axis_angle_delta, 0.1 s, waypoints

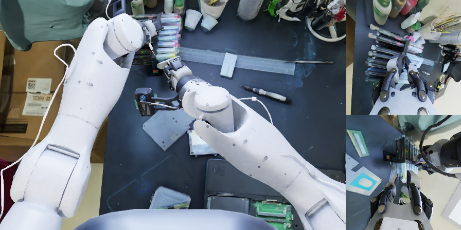R 570 23 150, 68 44 -59, 56 20 80, 21. L 683 59 138, 55 -30 -78, 21 -85 48, 0. Camera 185 -5 1017, 28 1 -96, 4 -100 0

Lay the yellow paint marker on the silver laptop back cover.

right position: 0.9 -0.1 -0.7; rotation: 0.97 -0.26 0.00 0.4; gripper: 2.2
left position: 0.0 0.0 0.0; rotation: -0.75 0.54 0.38 0.3
